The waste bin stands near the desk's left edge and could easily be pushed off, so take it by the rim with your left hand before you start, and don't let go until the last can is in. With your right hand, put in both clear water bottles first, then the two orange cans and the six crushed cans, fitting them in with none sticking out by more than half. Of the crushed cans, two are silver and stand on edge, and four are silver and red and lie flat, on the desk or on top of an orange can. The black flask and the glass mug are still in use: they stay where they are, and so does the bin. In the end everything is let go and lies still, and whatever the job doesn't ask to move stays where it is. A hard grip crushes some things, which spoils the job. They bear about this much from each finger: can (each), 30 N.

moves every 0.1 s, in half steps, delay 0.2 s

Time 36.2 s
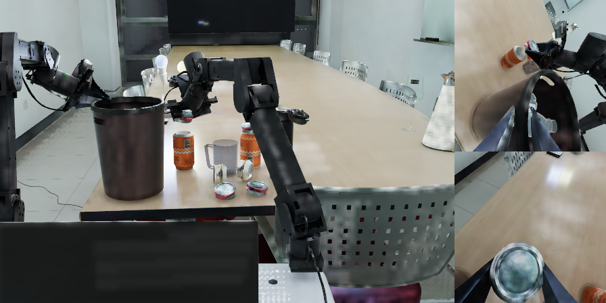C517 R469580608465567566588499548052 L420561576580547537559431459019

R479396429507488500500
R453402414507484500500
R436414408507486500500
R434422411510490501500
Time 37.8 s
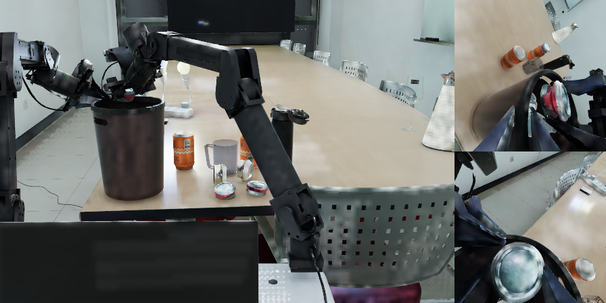C517 R431558576452559565576491564052 L420561576580547537559431459019

R499518498494500497517
R498502501498500501517
R500498500499500503510
hold
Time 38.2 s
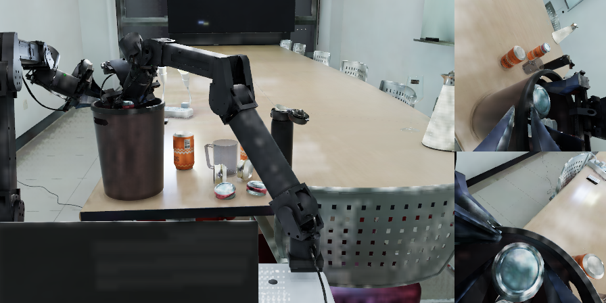C517 R430565576455564562576490565062 L420561576580547537559431459019

hold
R498492501
R498494501
R500494500
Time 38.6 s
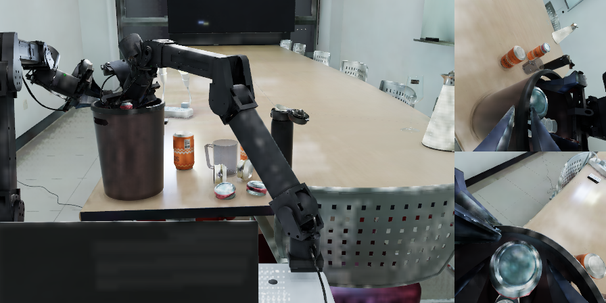C517 R430566576455565561576491565067 L420561576580547537559431459019

R499496498
hold
hold
hold
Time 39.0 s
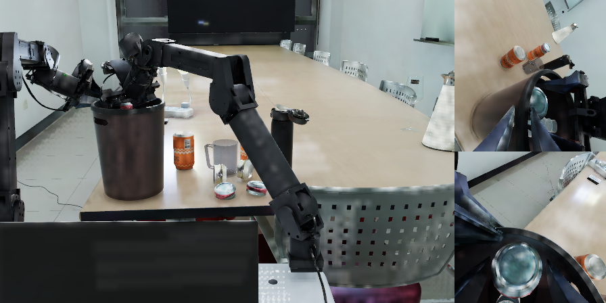C517 R430565576454564562576492565067 L420561576580547537559431459019

R509470492504500502500
R519440484508500505500
R537434492506498506500
R553448503504496502500
R574478531498494501500
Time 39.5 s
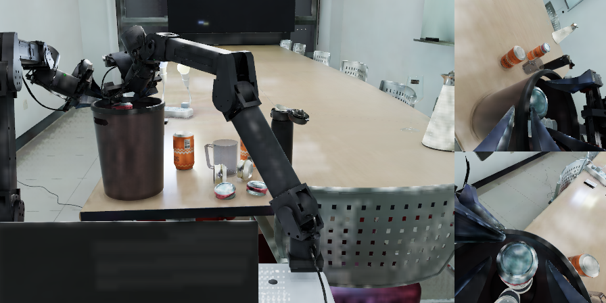C517 R432558575452561563576492565067 L420561576580547537559431459019

R585492550497494499500
R594498565497492502508
R597500570498490504508
R586516563499488505510
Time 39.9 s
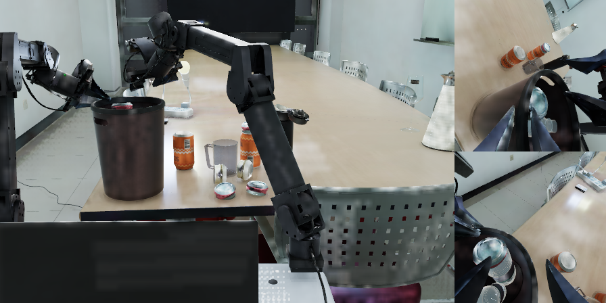C517 R447551582449559563575495566069 L420561576580547537559431459019

R569534554500488504507
R552570541499486503510
R543588533500484504508
R542604531502484503505
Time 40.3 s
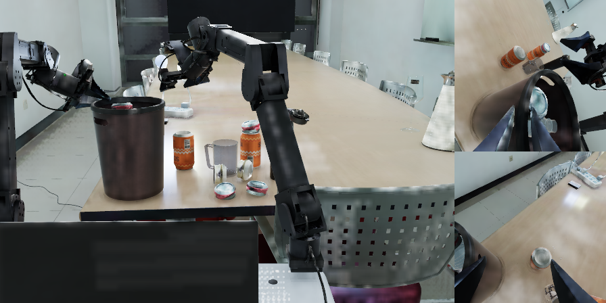C517 R465556595445559560573499568082 L420561576580547537559431459019

R541610529503484501500
R537596527504486500500
R530588527502486499500
R512572523499488498500
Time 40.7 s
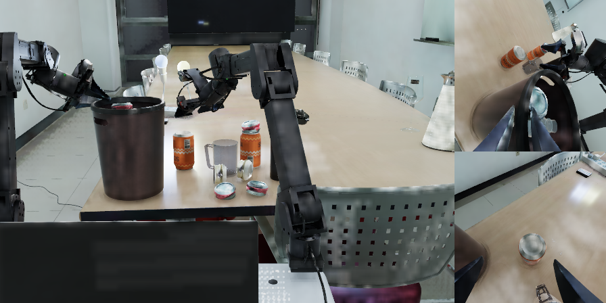C517 R474577600440559554568501574088 L420561576580547537559431459019

R493556520499492498500
R486528508500494500500
R490508503
R494502501
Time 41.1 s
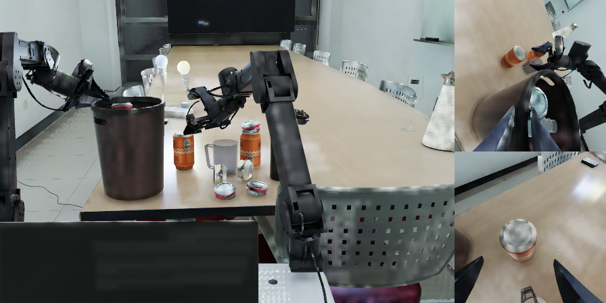C517 R478589605439560551565501576088 L420561576580547537559431459019

R495504499
R495504499
R495506499
R496506500
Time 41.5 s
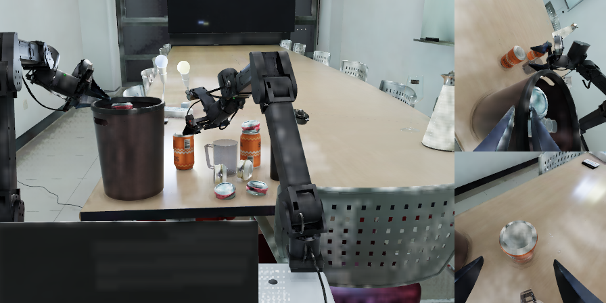C517 R478589605438559552565501576088 L420561576580547537559431459019

R497504499
hold
hold
hold
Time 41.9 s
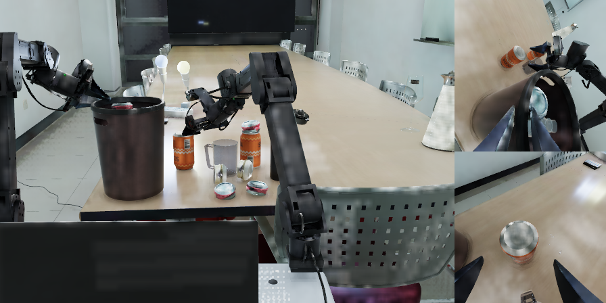C517 R477590605438559551564501577088 L420561576580547537559431459019

R481518511
R460536523
R450548530
R455544534
R472526531
R485518525
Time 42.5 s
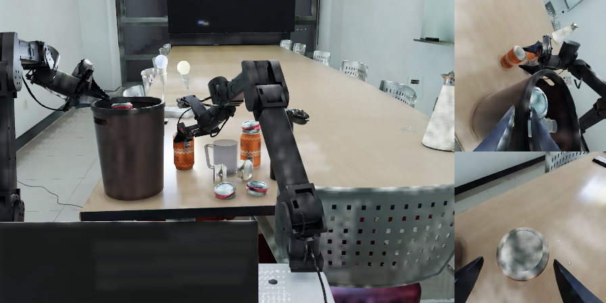C517 R469597608436560549562501579088 L420561576580547537559431459019

R495506515502504499494
R501502509502504499494
R504498507502504499487
R506498506500504500487
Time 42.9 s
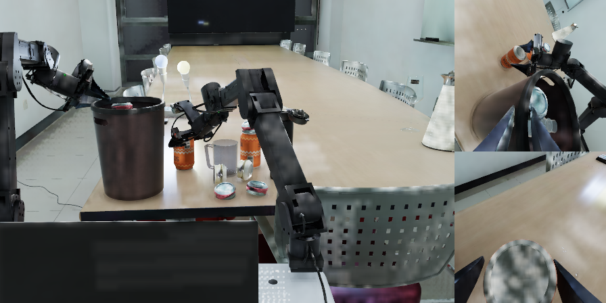C517 R465600611437560549562501578084 L420561576580547537559431459019

R504498507500504500487
R506500506500504500487
R504502502500502500487
R503502501500502500487
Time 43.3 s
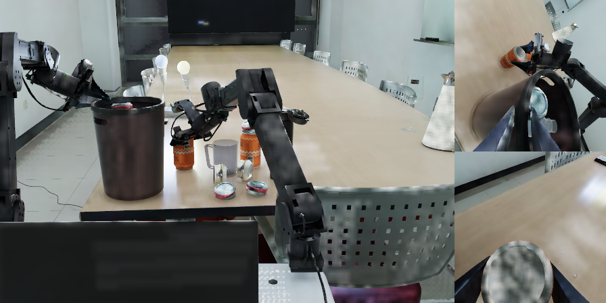C517 R465600612437559550563501578066 L420561576580547537559431459019

R503502501500500500487
R503502501499500498487
R500500500500500500494
R500502500500500500494
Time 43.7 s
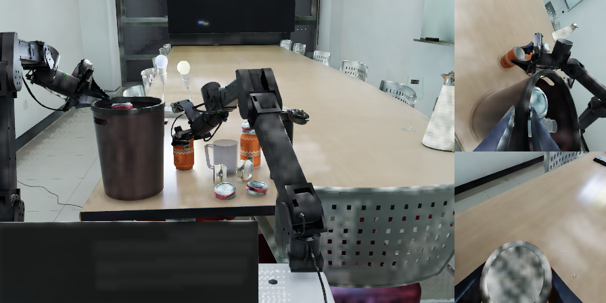C517 R465600612437559550563501578059 L420561576580547537559431459019

R500490500500500500494
R500478500500500500504
R502460496
R508446493
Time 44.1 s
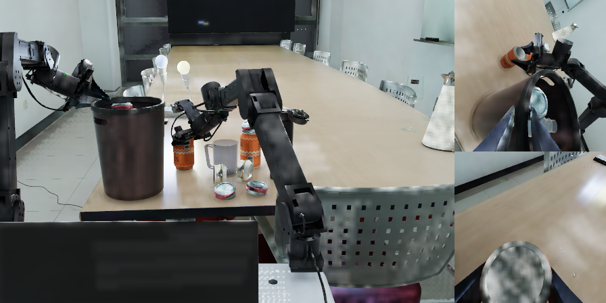C517 R465599612437560550563501578059 L420561576580547537559431459019

R511446491
R509446492
R506466494
R502482496
